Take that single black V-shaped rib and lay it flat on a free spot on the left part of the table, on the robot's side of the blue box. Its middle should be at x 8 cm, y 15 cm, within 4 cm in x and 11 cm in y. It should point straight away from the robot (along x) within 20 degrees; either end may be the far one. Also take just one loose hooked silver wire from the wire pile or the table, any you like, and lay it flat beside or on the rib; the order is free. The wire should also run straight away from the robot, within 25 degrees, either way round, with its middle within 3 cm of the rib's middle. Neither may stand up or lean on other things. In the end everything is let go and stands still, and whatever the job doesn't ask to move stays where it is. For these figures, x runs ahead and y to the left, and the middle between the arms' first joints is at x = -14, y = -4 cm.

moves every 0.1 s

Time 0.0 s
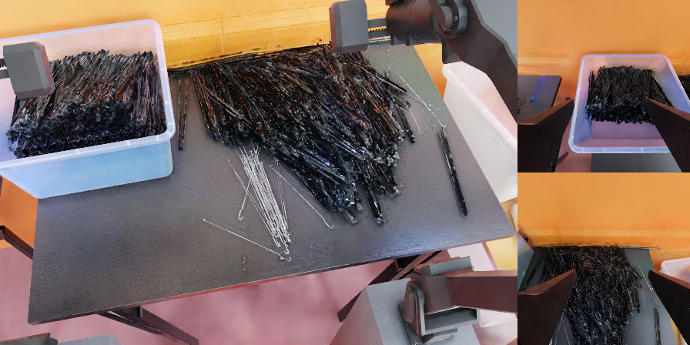C559 R537615378484566574598501520086 L406615354484565574598501520086

R499500500
R497501502499501502500
R493504504497502505500
R489505505496502508500
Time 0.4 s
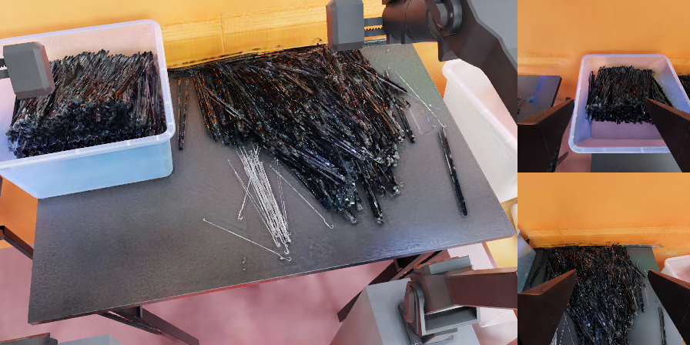C559 R536616379483567572598506518086 L406615354484565574598501520086

R485506506494503510500
R482508507493504512500
R478510508491505514500
R475512509490506515500
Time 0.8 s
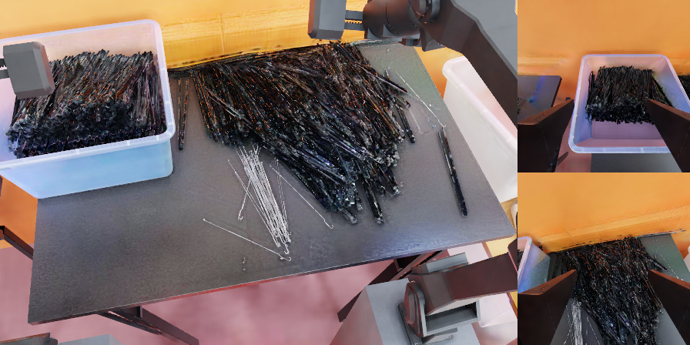C559 R528620382476572566597524509086 L406615354484565574598501520086

R473514509488507516500
R471515508486508517500
R469517507485509517500
R466519507484510517500
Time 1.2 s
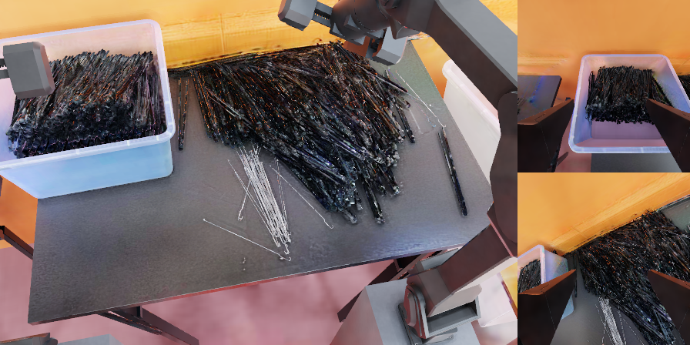C559 R516628384467577554589544490086 L406615354484565574598501520086

R464521505482511517500
R464522504481512516500
R463523502480513515500
R463524500479514514500
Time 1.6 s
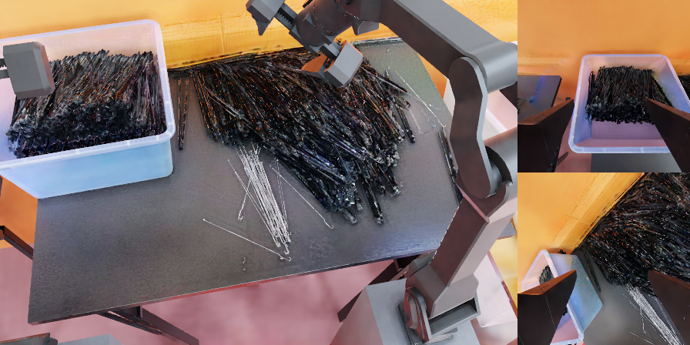C559 R502637385460583539574554461086 L406615354484565574598501520086

R463525498478514513500
R463526497478514512500
R464527495478514510500
R465527493478514508500
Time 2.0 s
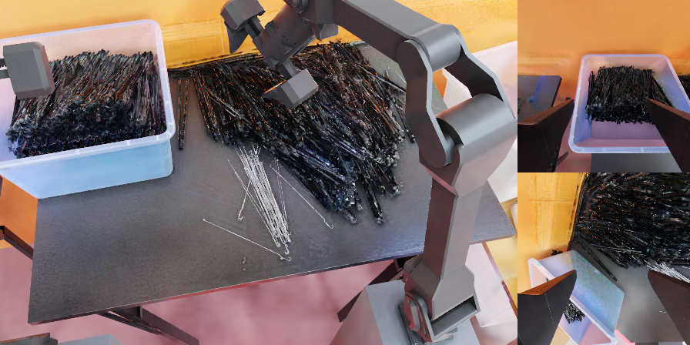C559 R488648383455586522556547431086 L406615354484565574598501520086

R466526492479514507500
R469525491479514505500
R471525490480514504500
R473524490481513503500
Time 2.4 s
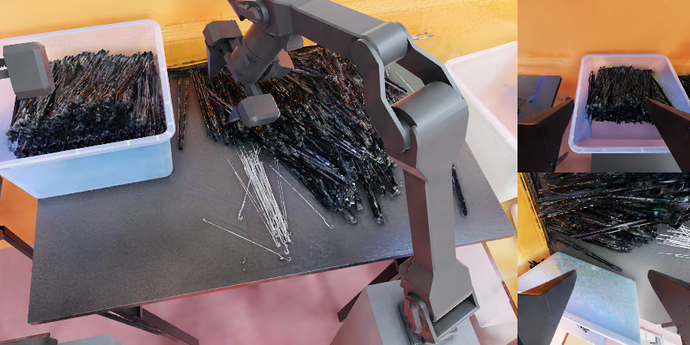C559 R476659379453588506538526411086 L406615354484565574598501520086

R476522490483512502500
R478519490485511501500
R482517490487510501500
R485514491488508500500
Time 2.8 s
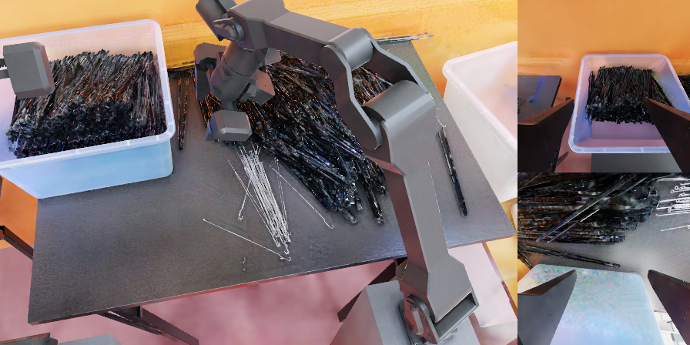C559 R468667374453588495523507403086 L406615354484565574598501520086

R488511493491506500500
R491508495494504500500
R495505498496503500500
R497502499
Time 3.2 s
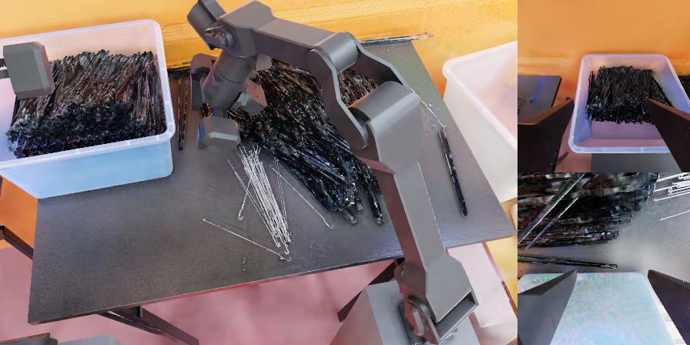C559 R465670372453588491518499402086 L406615354484565574598501520086

hold
hold
hold
hold
R495503500500499500460
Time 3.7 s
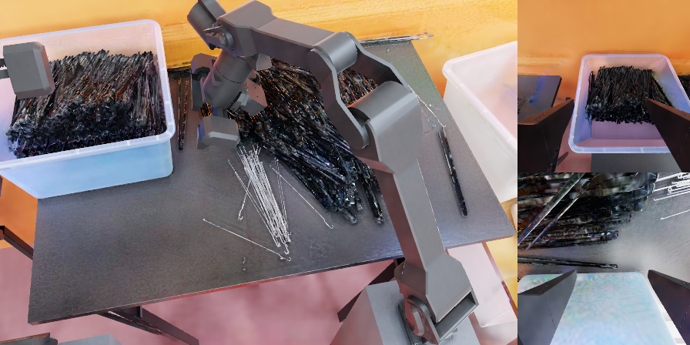C559 R465670372453588491518499402079 L406615354484565574598501520086

R490506500500499500460
R491506500500500500460
R490506500501500500471
R490507501501500500493
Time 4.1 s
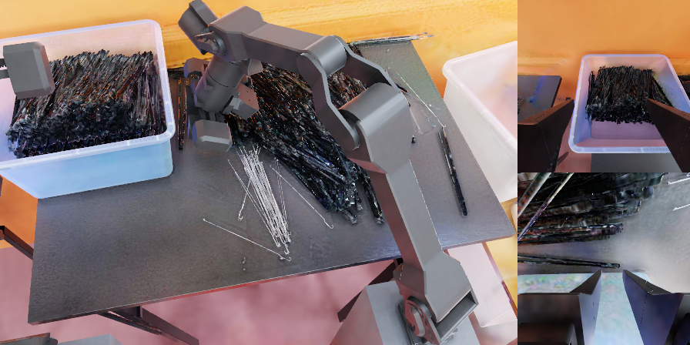C559 R461673372453588491518499402022 L406615354484565574598501520086

R491507501
R491506501
R489507501
R491506500500500499500
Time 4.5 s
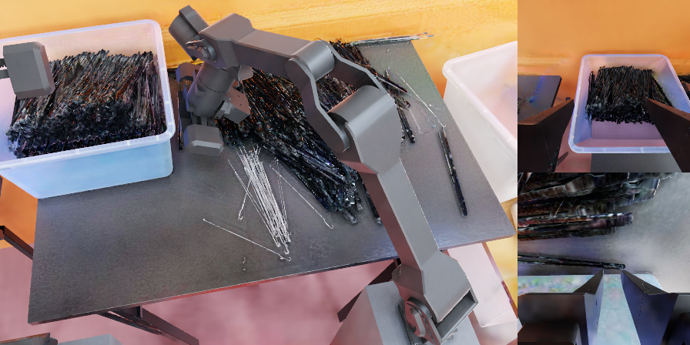C559 R457676372454588491518499402021 L406615354484565574598501520086

R494507500
R495506501
R497506501
R499504500
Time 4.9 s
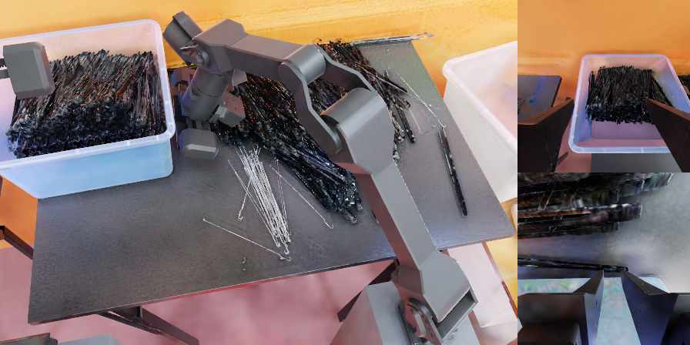C559 R456678372454588491518499402021 L406615354484565574598501520086

R500504500
R501505500
R501504494
R503504487
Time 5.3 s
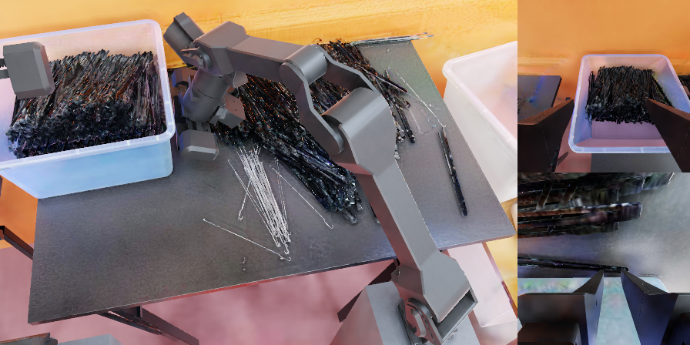C559 R456678371453588492518500402021 L406615354484565574598501520086

R504503484
R504503484
R504504485
R504503485
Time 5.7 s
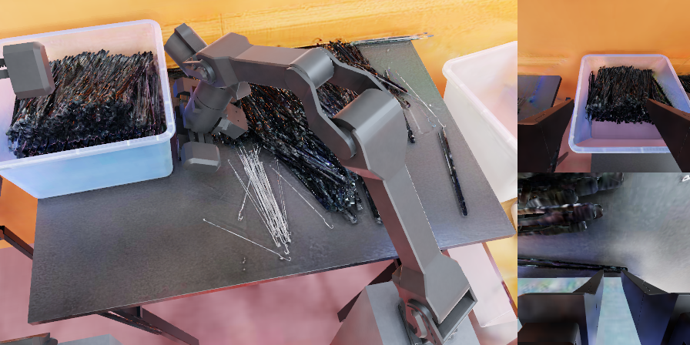C559 R457678365453588491518500402021 L406615354484565574598501520086

R504504484
R503504489
R503503489
R504503487
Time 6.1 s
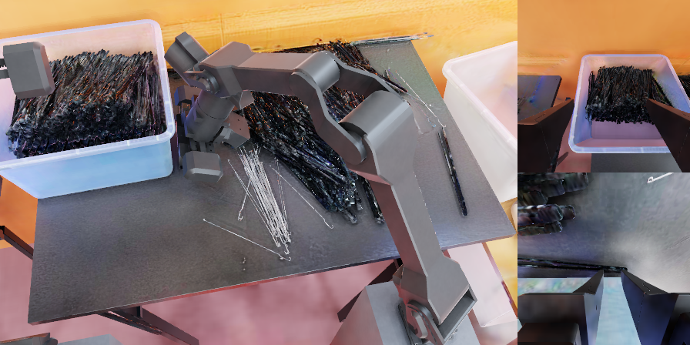C559 R458678360453588491518500402021 L406615354484565574598501520086

R504503485
R504504484
R504503484
R504503484
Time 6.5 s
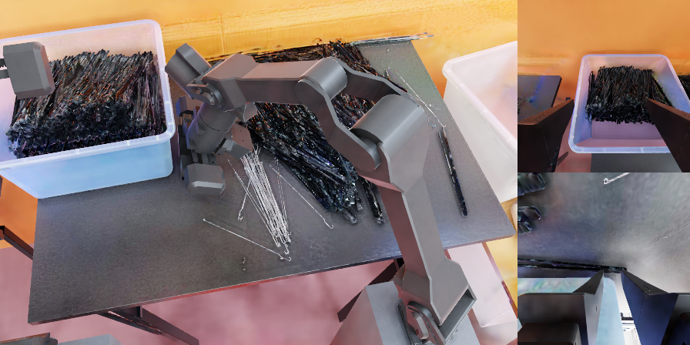C559 R459678355453588491518500402021 L406615354484565574598501520086

R504503485
R503503490
R503503489
R503503487
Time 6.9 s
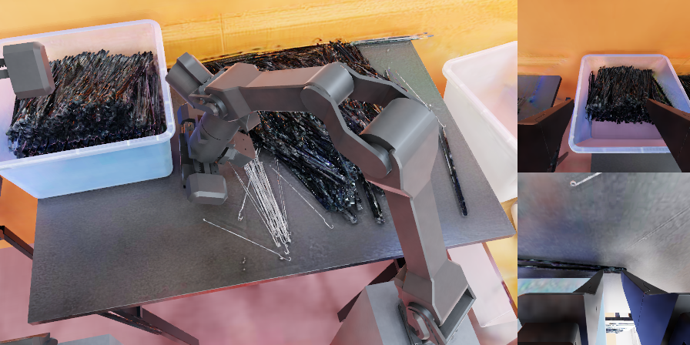C559 R460678350453588491518500402021 L406615354484565574598501520086

R504503484
R504503485
R504503485
R504502485
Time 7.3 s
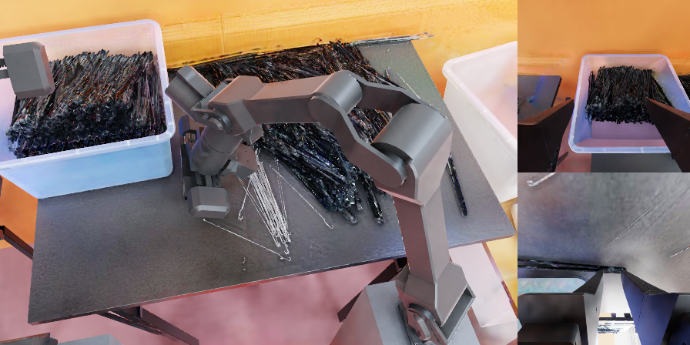C559 R461678344453588492519500402021 L406615354484565574598501520086

R505502484
R503502489
R503502490
R503502488499500500500
